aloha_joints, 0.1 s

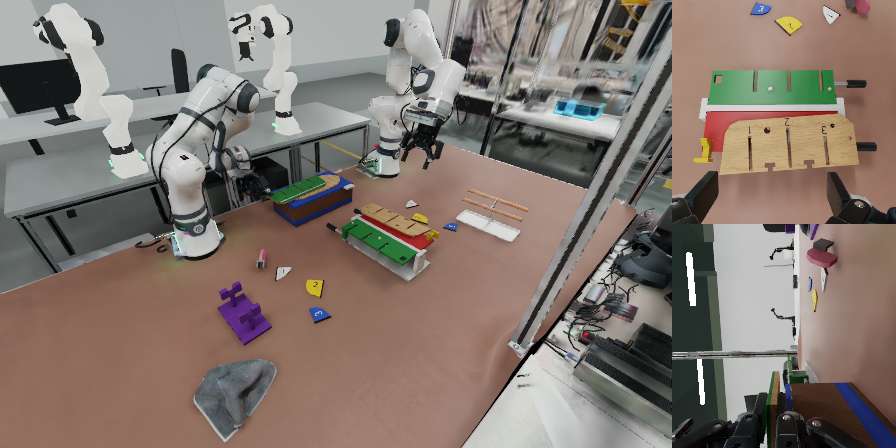R joints 99 43 32 -129 -60 65 -89, -13 -197 114, 100 6 -1, 0 0 -100, 9. L joints -48 -7 12 -128 -28 136 69, 435 149 311, 3 -45 -89, -100 -7 0, 85. Camera 1050 -716 775, -63 52 -58, 64 77 0
[-0.843, -0.119, 0.213, -2.236, -0.494, 2.379, 1.200, 1.00, 1.720, 0.749, 0.565, -2.248, -1.048, 1.136, -1.551, 0.11]

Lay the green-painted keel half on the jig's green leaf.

[-0.843, -0.119, 0.213, -2.236, -0.494, 2.379, 1.200, 1.00, 1.709, 0.709, 0.583, -2.265, -1.037, 1.128, -1.568, 0.00]
